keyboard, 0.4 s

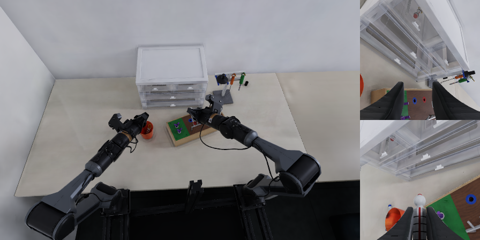R 66 761 478, -53 56 63, 76 65 6, 12. L -148 750 442, 37 39 84, 57 -81 12, 29. Camera 990, 1 87 50, 100 -1 0

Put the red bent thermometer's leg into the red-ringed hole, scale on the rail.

R> d15 f24 w17 k5 q5 l14 x6 L> a30 f36 w18 k10 q2 j12 z5
